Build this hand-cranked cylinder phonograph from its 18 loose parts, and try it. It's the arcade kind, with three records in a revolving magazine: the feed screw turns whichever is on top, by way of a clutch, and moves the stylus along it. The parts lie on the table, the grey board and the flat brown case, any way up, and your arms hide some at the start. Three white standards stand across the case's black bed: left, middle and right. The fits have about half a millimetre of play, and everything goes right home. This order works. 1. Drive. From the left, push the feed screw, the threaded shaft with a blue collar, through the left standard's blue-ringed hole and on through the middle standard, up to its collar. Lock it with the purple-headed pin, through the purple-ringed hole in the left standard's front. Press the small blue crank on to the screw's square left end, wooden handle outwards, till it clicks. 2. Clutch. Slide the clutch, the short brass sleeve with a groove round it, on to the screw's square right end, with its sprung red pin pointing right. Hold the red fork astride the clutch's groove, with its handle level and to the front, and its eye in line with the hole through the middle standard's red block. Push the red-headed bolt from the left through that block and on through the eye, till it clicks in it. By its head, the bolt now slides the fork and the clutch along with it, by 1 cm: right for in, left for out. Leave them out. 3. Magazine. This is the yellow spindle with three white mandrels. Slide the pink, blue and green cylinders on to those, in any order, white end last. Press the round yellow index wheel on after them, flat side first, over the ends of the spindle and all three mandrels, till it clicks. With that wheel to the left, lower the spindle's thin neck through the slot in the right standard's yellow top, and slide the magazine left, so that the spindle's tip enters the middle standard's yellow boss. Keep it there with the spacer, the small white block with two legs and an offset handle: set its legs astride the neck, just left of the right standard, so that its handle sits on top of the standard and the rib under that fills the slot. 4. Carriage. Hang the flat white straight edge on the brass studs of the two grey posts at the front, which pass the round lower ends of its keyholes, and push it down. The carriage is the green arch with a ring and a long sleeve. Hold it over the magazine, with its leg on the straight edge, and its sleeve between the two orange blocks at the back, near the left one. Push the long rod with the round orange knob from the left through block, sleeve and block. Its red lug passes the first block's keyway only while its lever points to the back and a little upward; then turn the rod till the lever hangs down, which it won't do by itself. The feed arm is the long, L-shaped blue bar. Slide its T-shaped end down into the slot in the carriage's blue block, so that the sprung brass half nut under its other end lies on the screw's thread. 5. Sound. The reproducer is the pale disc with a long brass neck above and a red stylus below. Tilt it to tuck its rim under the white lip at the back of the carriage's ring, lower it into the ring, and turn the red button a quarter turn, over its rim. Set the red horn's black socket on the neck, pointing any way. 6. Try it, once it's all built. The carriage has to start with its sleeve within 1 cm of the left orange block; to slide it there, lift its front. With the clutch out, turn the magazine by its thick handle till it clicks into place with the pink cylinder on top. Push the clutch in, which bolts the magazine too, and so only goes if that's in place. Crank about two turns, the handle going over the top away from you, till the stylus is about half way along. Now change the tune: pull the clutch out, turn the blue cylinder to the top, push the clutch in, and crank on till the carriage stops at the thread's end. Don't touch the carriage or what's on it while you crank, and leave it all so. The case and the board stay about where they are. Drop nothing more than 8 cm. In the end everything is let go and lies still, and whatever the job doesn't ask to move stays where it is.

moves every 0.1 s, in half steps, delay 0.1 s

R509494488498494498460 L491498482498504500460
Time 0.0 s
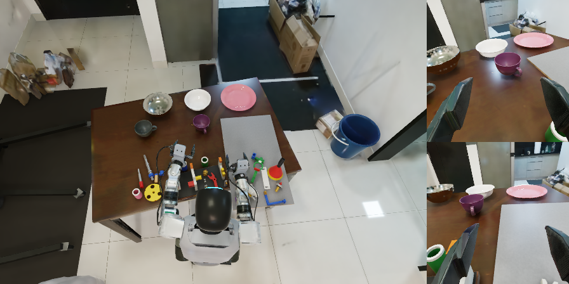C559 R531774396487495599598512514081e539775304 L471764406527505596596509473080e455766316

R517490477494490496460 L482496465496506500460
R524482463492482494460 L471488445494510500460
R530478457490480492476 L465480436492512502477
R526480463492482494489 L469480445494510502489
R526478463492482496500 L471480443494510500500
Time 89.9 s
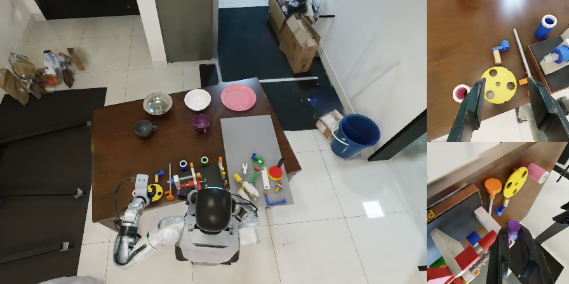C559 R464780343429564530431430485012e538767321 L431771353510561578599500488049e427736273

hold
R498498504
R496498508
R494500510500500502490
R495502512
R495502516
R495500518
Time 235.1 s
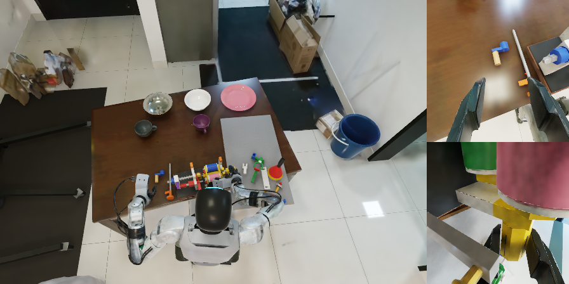C559 R525791384481550585489413549027e566749325 L432771353511561579599500487049e434755280

R456484496504486510490
R460486496504488510490
R462494492500488508490
R463500488498488508490
R465504486496488508490
R463506484496488508490
R459510480494486508490
R459504484496486508490
R457496488500486510490
R459498488498486510490
R459498488498486508490
R459498488498486508490
R459498488498488508490
R459498488498488508490
R459498488498488508490
R459498488498486510490
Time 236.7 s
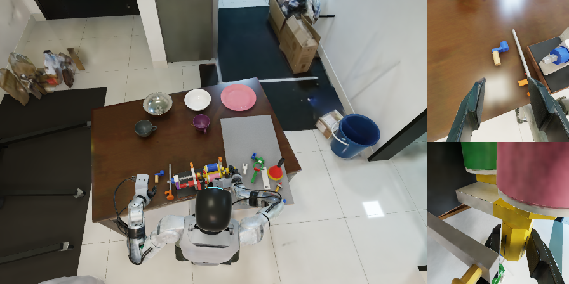C559 R525791384481550585489413549027e566749325 L432771353511561579599500487049e434755280

R459498488498486510490
R466498492498488508490
R474500493500490506490
R474500493500490506490
R482498495500490506490
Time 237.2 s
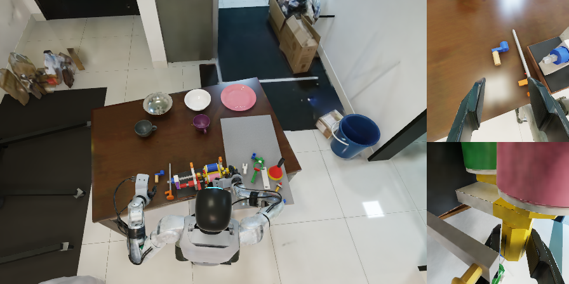C559 R525791384481550585489413549027e566749324 L432771353511561579599500487049e434755280

R488500497500492504490
R488500497500494504490
R494498500
R500500500
R500500500500498502490
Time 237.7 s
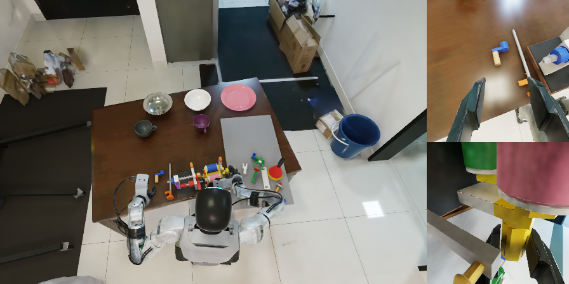C559 R525791384478550584489413549027e567748324 L432771353511561579599500487049e434755280

R506498502
R512500503502502500490
R514500505
R512500505
R512502503
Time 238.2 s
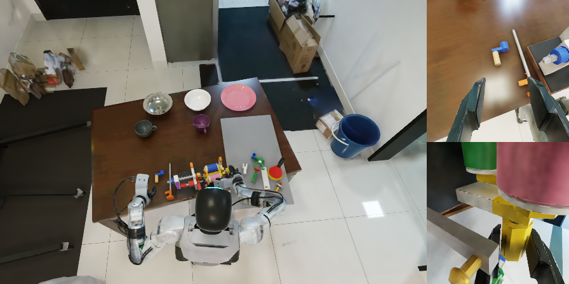C559 R525791384476549584489413548027e567748324 L432771353511561579599500487049e434755280

R510502502
R510502502
R510502502
R510502502
R508504502
R508504500
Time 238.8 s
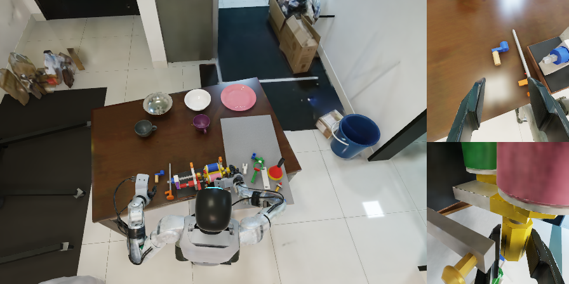C559 R526790384477549584489413547027e568748323 L432771353511561579599500487049e434755280

R506504500
hold
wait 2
R496502496
R492504496498500498490
R488502495
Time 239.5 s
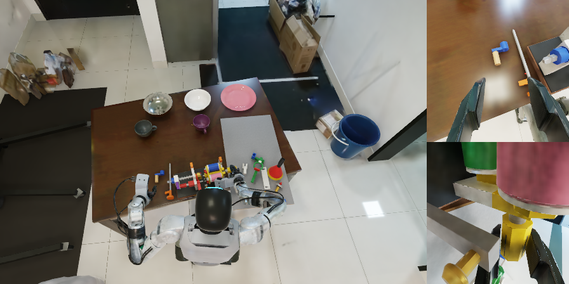C559 R527791384478549584489413548027e568748323 L432771353511561579599500487049e434755280

R482502493
R482502493
R482500495
R484498497
R480498495498494502490
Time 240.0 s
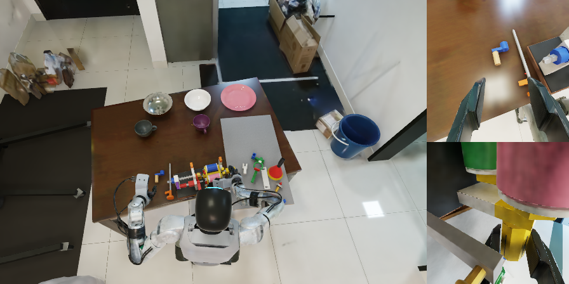C559 R525791384480550585489413548027e566749324 L432771353511561579599500487049e434755280

R476498493498492504490
R474498493498490504490
R470498491498490504490
R470498491498490504490
R474498493498490504490
R474498493500490504490
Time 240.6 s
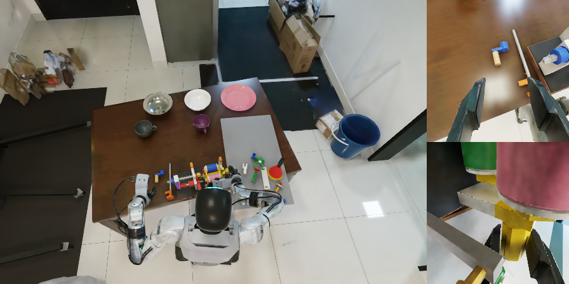C559 R525791384480550584489413549027e566749324 L432771353511561579599500487049e434755280

R472498493500490504490
R480498495500494502490
R482498495500494502490
R486498495
R488498497
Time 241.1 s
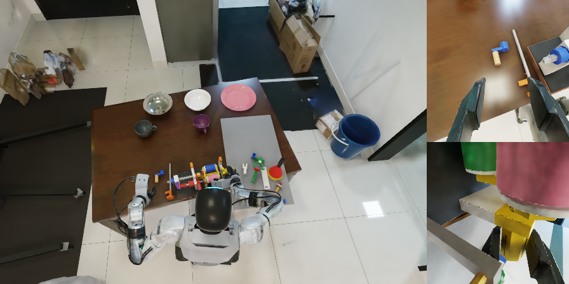C559 R523791383478550584489413548027e565749325 L432771353511561579599500487049e434755280

R490498496
R490498496
R492500498494498500490
R496500498488498499490
R500502498480500495490
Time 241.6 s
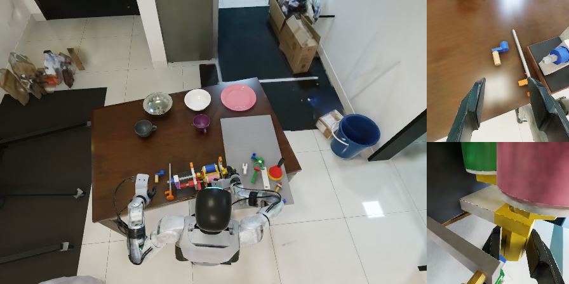C559 R523791383478551583488414550027e565748325 L432771353511561579599500487049e434755280

R504504498476502493490
R506504500470502493490
R508506498468502491490
R506506498466502492490
R506506498466504492490
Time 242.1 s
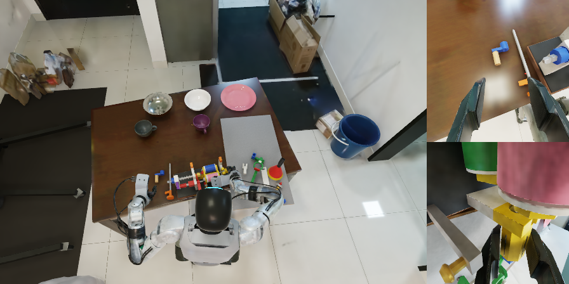C559 R523792382481568571484427566027e564743329 L432771353511561579599500487049e434755280

R508506498463504490490
R508504498463504490490
R508504498464504492490
R510504498464504492490
R508504496462504492490
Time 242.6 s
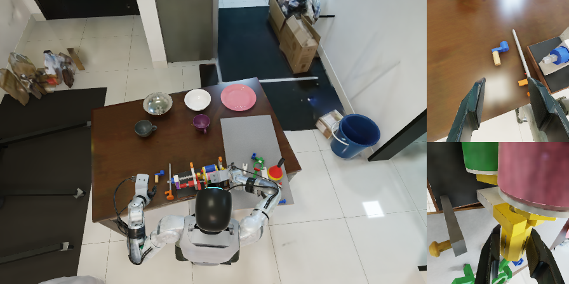C559 R523793381487585550480448583027e560737333 L432771353511561579599500487049e434755280

R508504496462504492490
R510504496462504492490
R510502496464506492490
R510502496464506492490
R510502496462506492490
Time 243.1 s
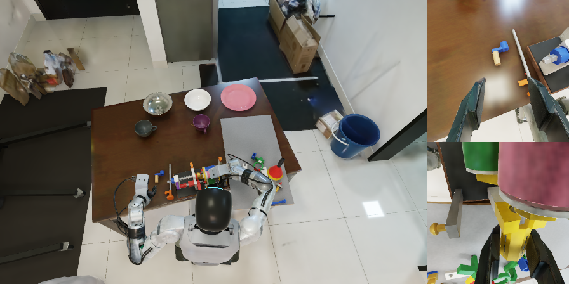C559 R524793380493596526477473594027e554733337 L432771353511561579599500487049e434755280

R508500496464506494490
R508500496468506493490
R508500498476506495490
R506500498482506497490
R508498500490506500490
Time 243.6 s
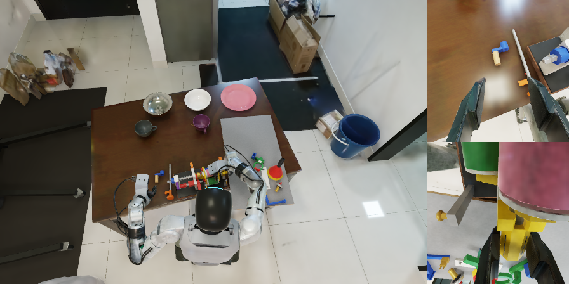C559 R524793379499600504476496597027e546733340 L432771353511561579599500487049e434755280

R506498500494506500490
R504500500496504502490
R506498502498506502490
hold
hold
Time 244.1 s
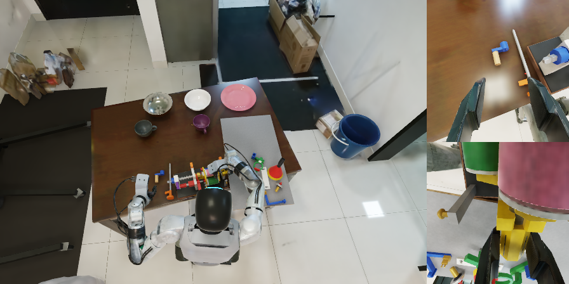C559 R524793379499600501476499597027e544734340 L432771353511561579599500487049e434755280

hold
hold
hold
R500500500500500498490
R500500500500498498518
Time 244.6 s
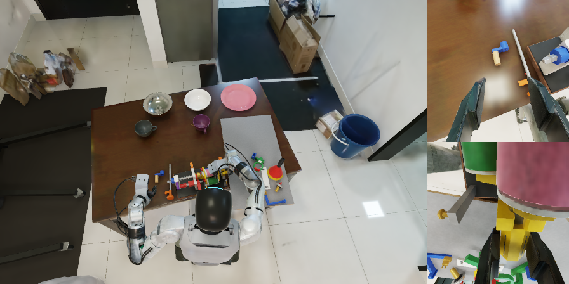C559 R524793379499600500476499597027e544733340 L432771353511561579599500487049e434755280

R500500500500500498518
R504500500500500498512
R508502502
R506502502
R506502502
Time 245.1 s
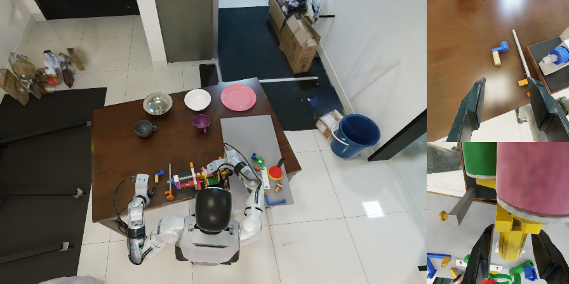C559 R523793379498600501475499597043e543733340 L432771353511561579599500487049e434755280

R504502498
R502502498
hold
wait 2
R502482498
R500462498
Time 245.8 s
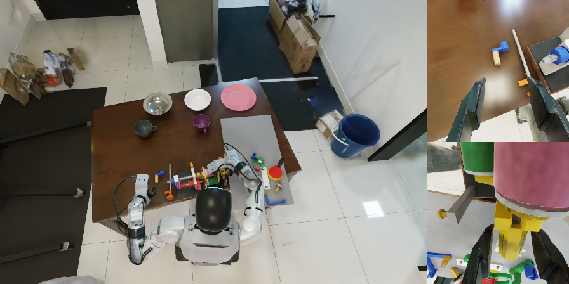C559 R524793379499600501476499597043e544733340 L432771353511561579599500487049e434755280

R504440500504514504493
R508430500506530510493
R512442497509550518500
R512458497511560520500
R514472499515566521500
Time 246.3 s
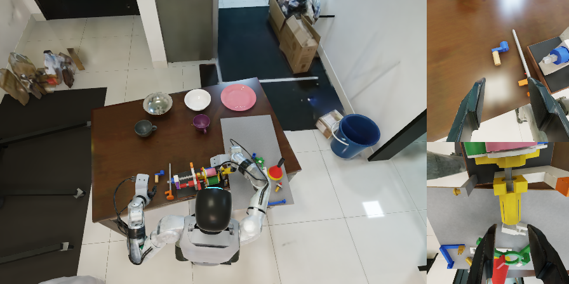C559 R527782379497600504491495599037e549726339 L432771353511561579599500487049e434755280

R516476503517568521500
R518486501515570523500
R520492501515570521500
R520496501515570521500
R520496503515570521500
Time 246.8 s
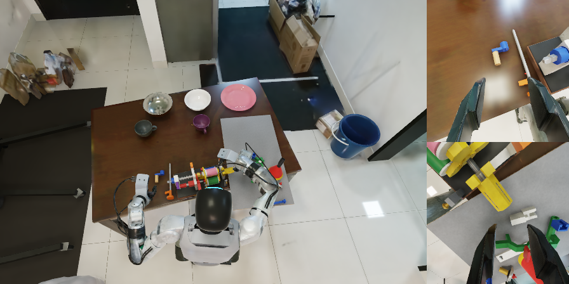C559 R533779380490597521548486587037e557729336 L432771353511561579599500487049e434755280

R522502503517570521500
R524502505517570521500
R524506507519570523500
R520512503517568525500
R518524501515568525500
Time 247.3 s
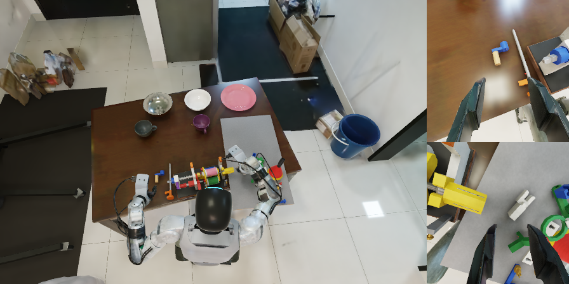C559 R540784380495593537587486547037e560742332 L432771353511561579599500487049e434755280

R520522505519568525500
R522522509519562523500e510550461
R523520511519556519500e514536463
R512522509515542513500
R504528506511532512500
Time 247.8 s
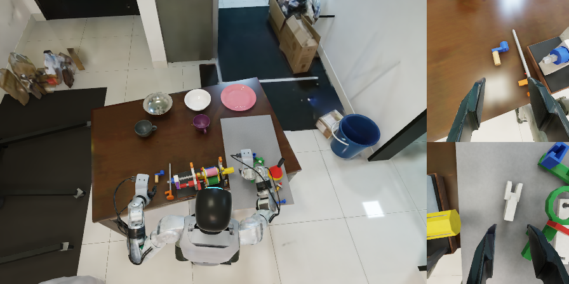C559 R545792380503588547600496502037e561755324 L432771353511561579599500487049e434755280

R504512506508518506500
R504500506508508502500
R500494504
R500496502
R500496502
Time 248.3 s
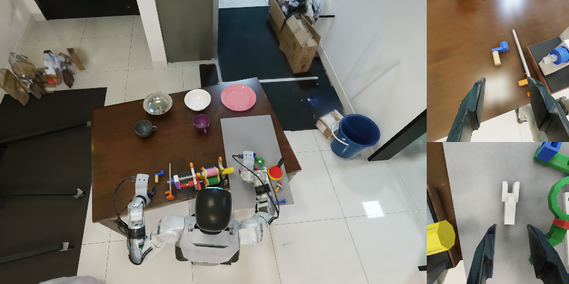C559 R546795381505587550600500491037e560758322 L432771353511561579599500487049e434755280

R500496500
hold
hold
hold
hold
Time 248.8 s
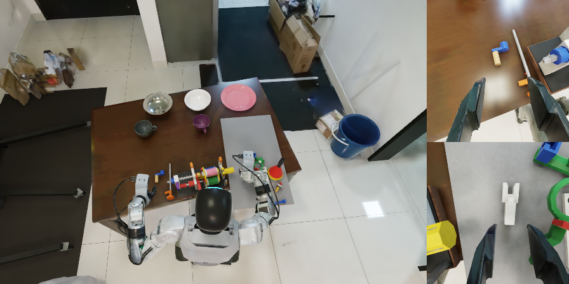C559 R546795381505586551600500491037e560758322 L432771353511561579599500487049e434755280

hold
R500514506
R501526512
R503536514
R501532514
R501526514500502500500
R501520512
